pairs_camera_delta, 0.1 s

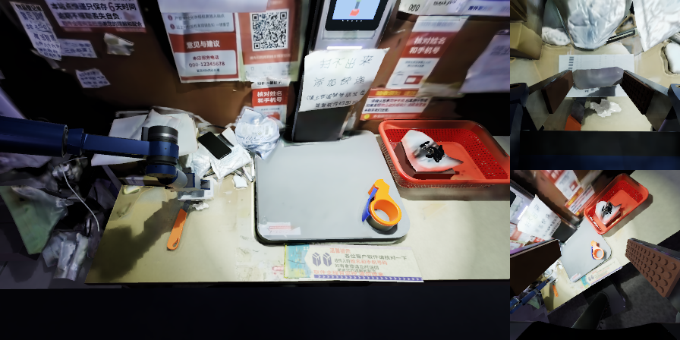R 506 -48 316, 0 4 100, 78 63 -3, 75. L -211 62 842, -3 18 98, 100 -5 4, 63. Base. Head 0 53. Camera 760, 0 -60 -80

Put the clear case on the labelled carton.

R: position x=+0 y=+0 z=+0 rotation rx=+0.0 ry=+0.0 rz=+0.0 | L: position x=+0 y=+1 z=+2 grip=-5 | base forward=+0 left=+0 turn_left=+0.0
